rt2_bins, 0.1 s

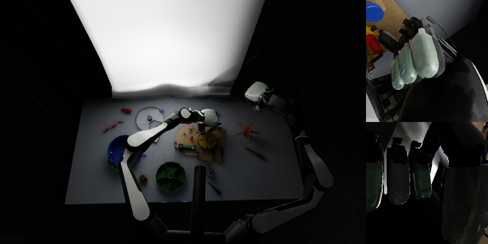R 539 -273 209, -25 34 -91, -82 -57 1, 0, tips 44 82 60, 46 61 67, 19 76 -1, 32 72 -13, 47 73 -29. L 455 -62 42, -44 -14 -88, 44 -89 -8, 17, tips 15 -92 65, 20 -52 70, 9 -76 -4, 27 -74 -14, 44 -77 -30. Camera -31 42 1209, 42 2 -91, 5 -100 0

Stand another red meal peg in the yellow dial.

0 128 128 128 128 128 128 255 128 128 128 128 128 128 128 128 128 128 128 128 128 128 128 128 128 130 128 128 128 192 128 128 128 128 128 128 128 128 128 128 128 128 128 128 128
